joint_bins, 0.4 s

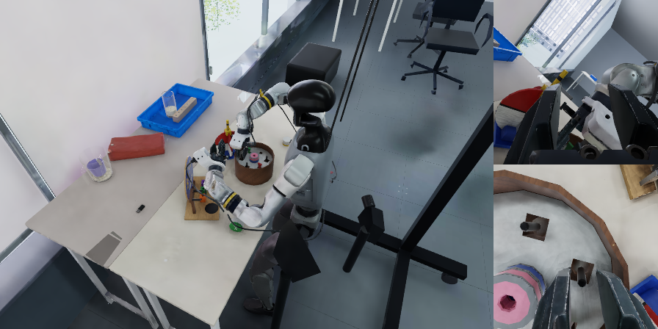R joints -94 -54 85 -10 50 50 47, 268 -52 85, -3 29 -96, 100 3 -2, 18. L joints -33 40 -7 3 -86 42 -39, 322 45 216, 35 -91 22, -74 -12 66, 35. Camera -102 813 966, 26 -66 -70, -93 -38 1

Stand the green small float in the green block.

126 127 128 128 127 128 129 0 128 128 128 128 128 128 128 112
